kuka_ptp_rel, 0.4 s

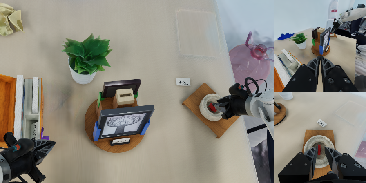R joints -37 -27 25 -66 42 27 42, 528 -372 64, 44 36 -82, 64 -76 1, 20. L joints 41 20 -17 -128 -69 -1 -30, 334 218 230, 50 -71 -50, -82 -58 0, 0. Camera 11 193 1170, 45 -21 -87, -9 -98 19

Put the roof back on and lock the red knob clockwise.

R: PTP_REL {A1 -0.47, A2 -1.64, A3 -0.28, A4 1.50, A5 -0.19, A6 -0.74, A7 -0.70}
R: GRIP(19.7)
